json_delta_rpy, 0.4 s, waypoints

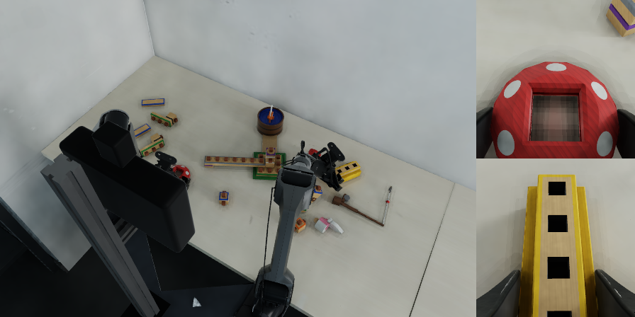R 520 -271 28, 58 -41 -70, -57 -82 1, 52. L 221 216 13, 69 6 -72, 7 -100 -1, 86. Camera -346 -411 1176, 51 33 -79, 53 -85 -1

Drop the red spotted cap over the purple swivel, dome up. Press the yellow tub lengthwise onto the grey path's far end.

{"right": {"position": {"x": 1.3, "y": 1.8, "z": 5.1}, "rotation": {"roll": 0.6, "pitch": -0.3, "yaw": 0.4}, "grip": 0.11}, "left": {"position": {"x": 5.2, "y": -2.9, "z": 7.6}, "rotation": {"roll": -0.1, "pitch": -1.4, "yaw": 0.8}, "grip": 0.46}}
